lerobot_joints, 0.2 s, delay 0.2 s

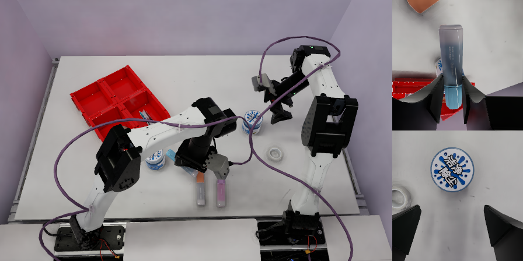R joints -6 122 109 -87 -35 -105, 391 -278 107, -7 59 -80, 99 11 -1, 86. L joints -58 125 113 -93 1 61, 208 24 103, -14 20 -97, -86 46 22, 25. Camera -180 -4 953, 50 -2 -86, -3 -100 1
{"right_j1.pos": -5.6, "right_j2.pos": 122.3, "right_j3.pos": 108.9, "right_j4.pos": -87.3, "right_j5.pos": -35.3, "right_j6.pos": -105.4, "right_grip.pos": 100, "left_j1.pos": -58.3, "left_j2.pos": 124.8, "left_j3.pos": 112.6, "left_j4.pos": -93.0, "left_j5.pos": 1.2, "left_j6.pos": 61.1, "left_grip.pos": 29}

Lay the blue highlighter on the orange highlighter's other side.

{"right_j1.pos": -1.6, "right_j2.pos": 120.0, "right_j3.pos": 96.2, "right_j4.pos": -74.4, "right_j5.pos": -36.1, "right_j6.pos": -100.6, "right_grip.pos": 100, "left_j1.pos": -61.2, "left_j2.pos": 120.5, "left_j3.pos": 106.3, "left_j4.pos": -94.2, "left_j5.pos": 5.7, "left_j6.pos": 79.1, "left_grip.pos": 0}
